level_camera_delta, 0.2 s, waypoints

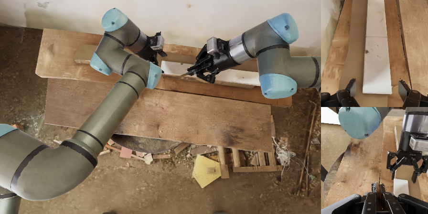R 102 738 323, -64 77 -1, 0 1 100, 8. L 6 901 428, 51 86 -7, -12 -1 -99, 73. Camera 973, 0 97 26, 100 0 0

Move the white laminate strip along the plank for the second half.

R499500500501500500492 L500506498500499500499
